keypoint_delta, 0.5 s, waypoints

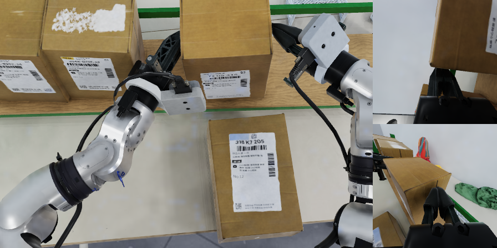R 131 670 358, -73 21 65, 62 -20 76, 0. L -13 686 351, 46 1 89, 21 97 -12, 0. Camera 912, 0 95 30, 100 0 0

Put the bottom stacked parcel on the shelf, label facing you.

R509514510500501500500502500 L491498503497498501498498501
